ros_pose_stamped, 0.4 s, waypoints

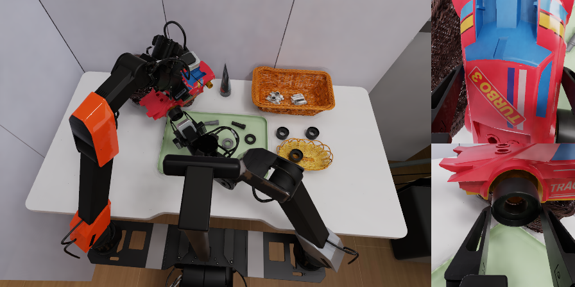R 343 115 139, 80 60 1, 59 -78 20, 44. L 437 111 191, 58 -23 -78, -69 -65 -32, 90. Camera -109 -34 799, 49 3 -87, 8 -100 1
right_pose: {position: {x: 0.3426, y: 0.1153, z: 0.1386}, orientation: {x: -0.641, y: -0.288, z: -0.694, w: 0.158}}
right_gripper: {position: 0.0444}
left_pose: {position: {x: 0.4369, y: 0.1108, z: 0.1911}, orientation: {x: -0.846, y: 0.419, z: -0.327, w: 0.029}}
left_gripper: {position: 0.0904}

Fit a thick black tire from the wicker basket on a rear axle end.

right_pose: {position: {x: 0.3448, y: 0.1167, z: 0.1398}, orientation: {x: -0.642, y: -0.283, z: -0.696, w: 0.156}}
right_gripper: {position: 0.0297}
left_pose: {position: {x: 0.4364, y: 0.1098, z: 0.1908}, orientation: {x: -0.847, y: 0.419, z: -0.326, w: 0.027}}
left_gripper: {position: 0.0499}
